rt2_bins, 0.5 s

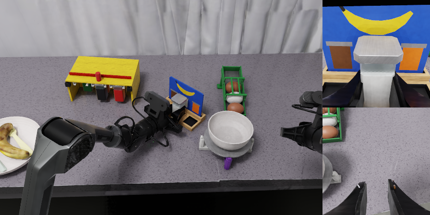R 232 -351 186, 73 -14 -66, -18 -98 0, 23. L 462 -55 35, 73 -67 -17, -67 -74 0, 32. Camera -251 0 726, 72 0 -69, 0 -100 0

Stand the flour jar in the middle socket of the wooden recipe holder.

0 128 128 128 128 128 128 194 128 128 128 128 128 128 141
